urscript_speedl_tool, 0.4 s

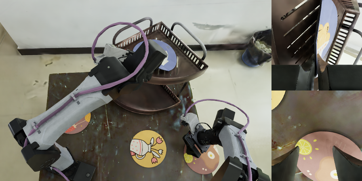R 290 859 154, -41 91 10, 67 23 71, 62. L 80 550 368, 17 63 76, 26 -77 58, 3. Camera 895, 5 90 43, 100 -6 0

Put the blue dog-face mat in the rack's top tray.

speedl(in_tool([-0.063, 0.028, -0.044, 0.19, 0.21, 0.67]), a=5) # right
rq_move(75) # right
speedl(in_tool([-0.003, 0.001, -0.004, 0.02, 0.00, 0.00]), a=5) # left
rq_move(203) # left
